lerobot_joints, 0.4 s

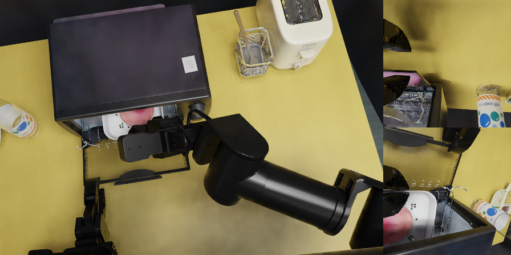R joints -18 -9 58 -96 33 42 41, 376 152 117, 29 56 -77, 94 -3 33, 4. L joints 40 24 -12 -106 109 -16 1, 284 268 57, 82 -3 -57, 57 -2 82, 37. Camera 162 57 977, 24 -5 -97, -19 -98 0
{"right_j1.pos": -17.8, "right_j2.pos": -8.5, "right_j3.pos": 58.0, "right_j4.pos": -95.8, "right_j5.pos": 33.3, "right_j6.pos": 41.8, "right_j7.pos": 41.0, "right_grip.pos": 4, "left_j1.pos": 39.7, "left_j2.pos": 23.7, "left_j3.pos": -12.1, "left_j4.pos": -105.8, "left_j5.pos": 108.9, "left_j6.pos": -15.6, "left_j7.pos": 0.9, "left_grip.pos": 36}

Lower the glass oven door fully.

{"right_j1.pos": -21.7, "right_j2.pos": -9.0, "right_j3.pos": 59.9, "right_j4.pos": -92.4, "right_j5.pos": 27.8, "right_j6.pos": 41.2, "right_j7.pos": 37.9, "right_grip.pos": 0, "left_j1.pos": 39.7, "left_j2.pos": 23.7, "left_j3.pos": -12.1, "left_j4.pos": -105.8, "left_j5.pos": 108.9, "left_j6.pos": -15.6, "left_j7.pos": 0.9, "left_grip.pos": 35}
